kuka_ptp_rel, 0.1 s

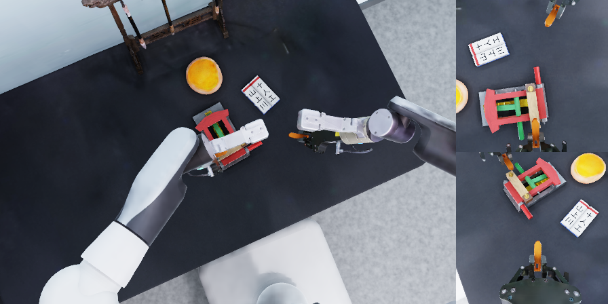R joints 82 64 -106 -98 60 25 27, 436 -177 99, 24 54 -80, 90 -44 -2, 11. L joints -85 23 101 -77 -33 50 -52, 464 54 97, 3 -19 -98, -100 -7 -2, 11. Camera 332 64 1274, 11 -4 -99, -34 -94 0

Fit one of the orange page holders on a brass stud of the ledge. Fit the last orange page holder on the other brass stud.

R: PTP_REL {A1 0.08, A2 -0.12, A3 -0.09, A4 0.93, A5 -0.84, A6 -1.07, A7 1.67}
R: GRIP(0.0)
L: PTP_REL {A1 0.68, A2 -0.57, A3 -0.21, A4 0.89, A5 -0.28, A6 0.34, A7 0.30}
L: GRIP(0.0)
